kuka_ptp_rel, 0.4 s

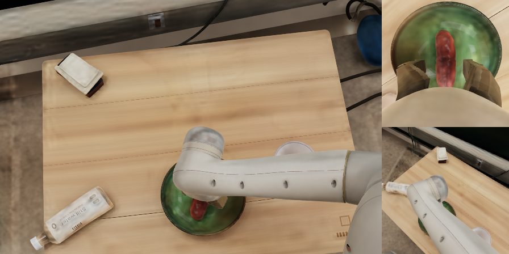R joints -16 49 71 101 -48 70 -76, 444 -10 82, -1 -1 -100, 54 84 -2, 86. Camera 154 54 1334, 34 -4 -94, -12 -99 0

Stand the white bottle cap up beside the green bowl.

PTP_REL {A1 5.65, A2 -4.86, A3 2.19, A4 -1.92, A5 3.80, A6 6.90, A7 14.16}
GRIP(104.0)
